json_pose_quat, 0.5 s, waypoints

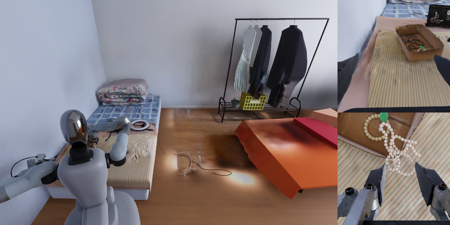R 625 33 118, 40 15 -90, 35 -94 -1, 37. L 424 342 248, 93 -23 -28, -24 -97 -2, 92. Camera -924 -256 1275, 82 -29 -49, -33 -94 0
{"right": {"position": [0.625, 0.033, 0.118], "rotation": [0.042, -0.961, -0.172, -0.214], "gripper": 0.037}, "left": {"position": [0.424, 0.342, 0.248], "rotation": [0.067, 0.793, -0.102, 0.597], "gripper": 0.092}}

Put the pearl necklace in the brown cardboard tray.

{"right": {"position": [0.668, 0.086, 0.092], "rotation": [0.044, -0.954, -0.197, -0.220], "gripper": 0.000}, "left": {"position": [0.424, 0.342, 0.247]}}
